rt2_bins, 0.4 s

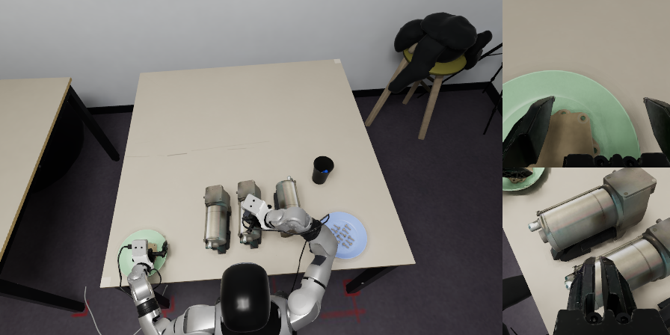R 298 2 230, 39 63 -68, 86 -51 2, 4. L 294 346 65, 87 -9 -49, -8 -100 4, 82. Camera -86 -8 1174, 52 -2 -85, -7 -100 -2

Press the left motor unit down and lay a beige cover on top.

0 119 168 110 141 124 133 245 115 139 126 129 143 135 0
